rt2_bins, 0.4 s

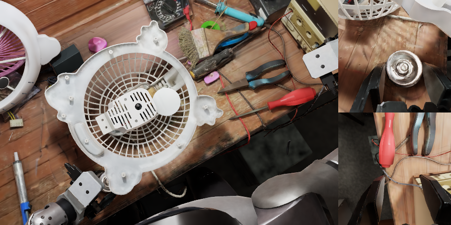R 202 -388 112, 5 14 -99, 100 3 6, 44. L 154 94 18, 26 -70 -67, -94 -35 1, 45. Camera 67 -11 778, 23 -9 -97, -36 -93 0

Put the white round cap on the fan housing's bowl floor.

0 128 128 128 128 128 128 116 118 174 182 110 134 140 161
